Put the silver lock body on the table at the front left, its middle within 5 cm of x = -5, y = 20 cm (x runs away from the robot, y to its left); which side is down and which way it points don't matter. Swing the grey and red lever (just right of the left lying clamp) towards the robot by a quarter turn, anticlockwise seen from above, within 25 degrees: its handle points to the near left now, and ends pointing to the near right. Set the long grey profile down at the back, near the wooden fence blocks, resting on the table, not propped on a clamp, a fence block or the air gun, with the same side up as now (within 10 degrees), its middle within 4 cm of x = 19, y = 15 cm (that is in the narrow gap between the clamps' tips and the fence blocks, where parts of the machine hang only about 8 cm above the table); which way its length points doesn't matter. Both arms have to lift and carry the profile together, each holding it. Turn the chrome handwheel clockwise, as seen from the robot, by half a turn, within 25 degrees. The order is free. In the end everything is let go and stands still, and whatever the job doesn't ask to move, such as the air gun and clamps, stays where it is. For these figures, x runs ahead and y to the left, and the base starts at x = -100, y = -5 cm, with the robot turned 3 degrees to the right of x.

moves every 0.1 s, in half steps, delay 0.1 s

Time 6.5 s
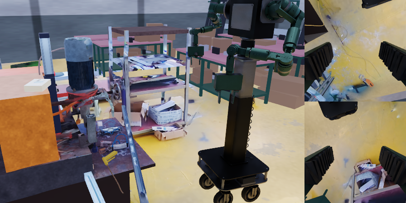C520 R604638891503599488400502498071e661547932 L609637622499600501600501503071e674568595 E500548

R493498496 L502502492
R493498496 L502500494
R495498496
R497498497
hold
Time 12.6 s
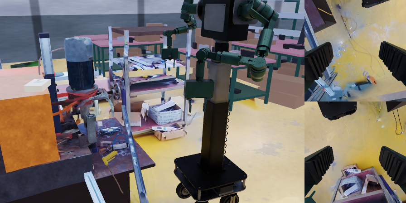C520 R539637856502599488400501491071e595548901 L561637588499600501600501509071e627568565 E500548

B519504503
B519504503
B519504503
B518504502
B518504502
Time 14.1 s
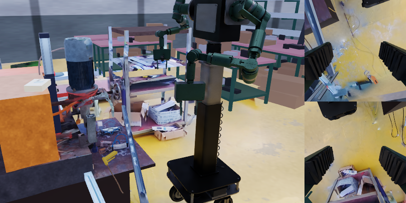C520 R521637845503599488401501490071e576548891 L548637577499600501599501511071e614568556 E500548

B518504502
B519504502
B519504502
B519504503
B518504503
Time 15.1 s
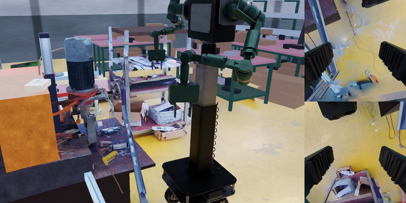C520 R509637838503599488401501489071e564548884 L539637571499600501599501512071e606568550 E500548

B519504503
B519504503
B518504503
B518504502
B518504502
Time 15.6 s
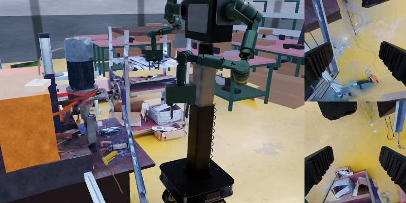C520 R503637834503599488401501488071e557548881 L535637567499600501599501513071e601568546 E500548

B518504502
B519504503
B519504503
B519504502
B519504502
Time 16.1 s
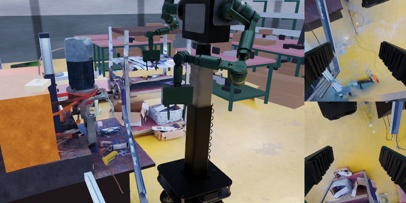C520 R497637830503599488401501487071e551548877 L530637563499600501599501513071e597568543 E500548

B518503502
B518503502
B518503503
B518504503
B519504503
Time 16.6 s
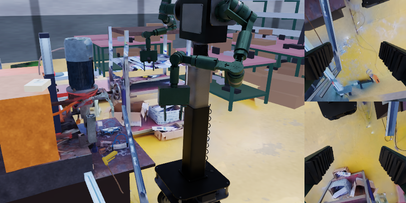C520 R492637827503599488401501487071e545548874 L526637560499600501599501514071e593568540 E500548

B519504502
B519504502
B518504502
B518504503
B518504503
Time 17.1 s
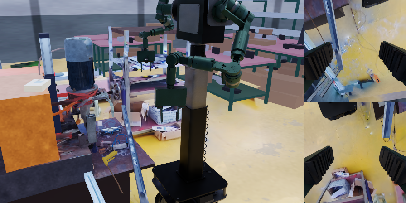C520 R486637823503599488401501486071e539548871 L522637556499600501599501514071e589568537 E500548

B518504502
B519504502
B519504502
B519503503
B519503503
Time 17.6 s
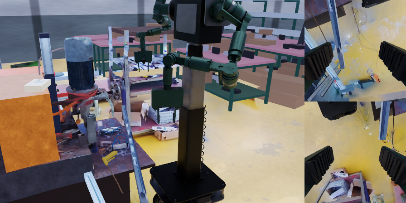C520 R480637819503599488401501486071e533548867 L518637553499600501599501515071e585568534 E500548

B518503503
B518504502
B518504502
B518504502
B519504502
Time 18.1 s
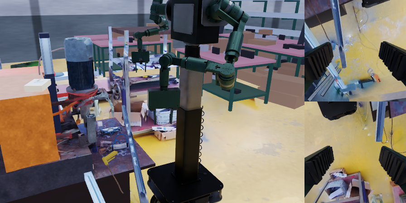C520 R474637815503599488401501485071e527548863 L513637549499600501599501515071e581568530 E500548

B519504503
B519504503
B519504503
B518504502
B518504502
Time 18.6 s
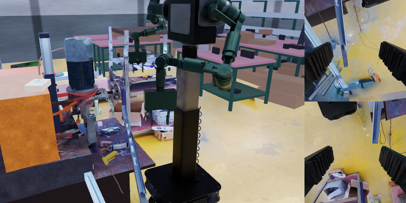C520 R468637811503599488401501485071e521548860 L509637545499600501599501516071e577568527 E500548

B518503502
B519503503
B519503503
B519504502
B519504502
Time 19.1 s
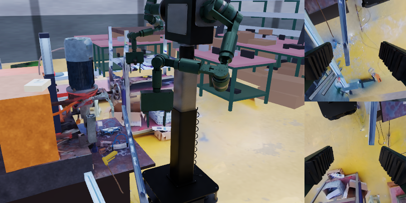C520 R463637807503599488401501484071e515548856 L505637541499600501599501517071e572568524 E500548

B518504503
B518504503
B518504503
B518504502
B519504502
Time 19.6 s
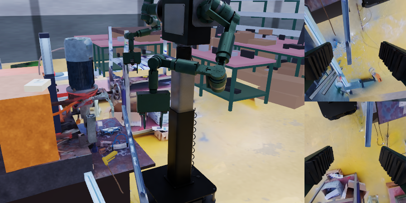C520 R458637804503599488401501484071e509548853 L501637538499600501599501517071e569568521 E500548

B519504502
B519504503
B519503503
B518503503
B518503502
